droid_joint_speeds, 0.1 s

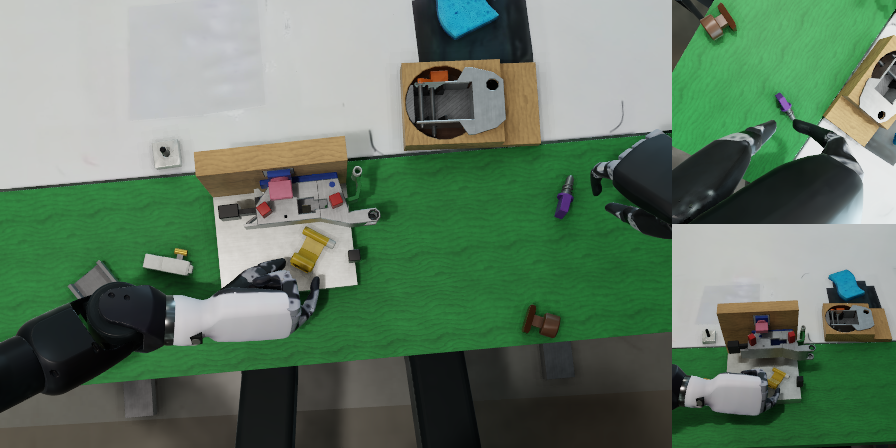R joints -38 -62 24 3 -8 -14 40, 458 -293 141, 2 26 -97, 80 58 17, 16, tips 7 99 171, 8 135 185, -6 94 121, -25 98 124, -43 98 120. L joints -65 51 -98 -4 96 13 36, 399 67 57, 68 -42 -60, -51 -86 2, 38, tips 5 113 164, 5 173 168, 14 113 108, 34 116 106, 51 119 104. Camera 306 23 1218, 13 -1 -99, -5 -100 0

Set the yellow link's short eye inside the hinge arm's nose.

[0.00, 0.00, 0.00, 0.00, 0.00, 0.00, 0.00, 0.77, 0.000, 0.000, 0.000, 0.000, 0.000, 0.000, 0.000, 0.000, 0.000, 0.000, 0.000, 0.000, 0.000, 0.000, 0.000, 0.21, -0.02, 0.43, 0.12, 0.22, -0.37, 0.13, 0.52, 0.000, 0.000, 0.000, 0.000, 0.000, 0.000, 0.000, 0.000, 0.000, 0.000, 0.000, 0.000, 0.000, 0.000, 0.000]
